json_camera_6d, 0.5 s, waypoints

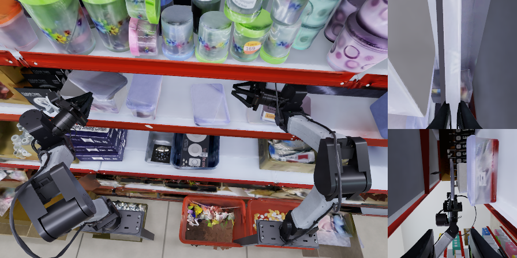R 147 -137 764, -95 -27 13, -2 50 86, 31. L -352 -109 737, 48 -76 44, 3 -49 -87, 9. Camera 743, 3 -49 -87
{"right": {"position": [0.147, -0.137, 0.764], "rotation": [0.300, -0.820, 0.487, -0.020, 0.505, 0.863], "gripper": 0.031}, "left": {"position": [-0.352, -0.109, 0.737], "rotation": [-0.876, -0.432, 0.216, 0.026, -0.488, -0.872], "gripper": 0.009}}

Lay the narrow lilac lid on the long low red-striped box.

{"right": {"position": [0.147, -0.137, 0.764], "rotation": [0.300, -0.820, 0.487, -0.020, 0.505, 0.863], "gripper": 0.032}, "left": {"position": [-0.157, -0.121, 0.734], "rotation": [-0.383, -0.817, 0.430, 0.036, -0.479, -0.877], "gripper": 0.002}}
